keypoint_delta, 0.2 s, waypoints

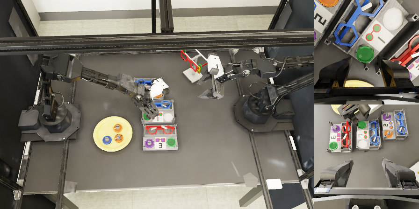R 182 963 659, -71 70 2, 3 0 100, 63. L -43 1120 634, 12 99 10, 63 0 -78, 52. Camera 1175, 0 86 52, 100 0 0

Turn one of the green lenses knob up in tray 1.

R500500500500500500500500500 L497516500495501500495500500
